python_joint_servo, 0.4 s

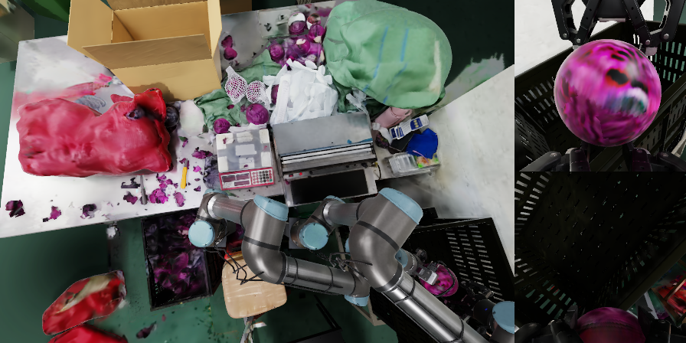R joints 320 -85 84 -76 -81 180, -171 -720 329, 25 6 -97, -73 67 -15, 71. L joints -15 -53 72 -160 -92 -160, -107 -647 292, -24 -73 -64, -85 48 -23, 40. Camera 72 -4 1198, 22 1 -98, 2 -100 -1
right.servo_j([5.578, -1.488, 1.470, -1.335, -1.414, 3.149])
right.gripper.move(0.071)
left.servo_j([-0.254, -0.924, 1.263, -2.786, -1.614, -2.791])
left.gripper.move(0.040)

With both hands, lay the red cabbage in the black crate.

right.servo_j([5.593, -1.410, 1.415, -1.323, -1.365, 3.218])
right.gripper.move(0.070)
left.servo_j([-0.235, -0.837, 1.109, -2.694, -1.623, -2.710])
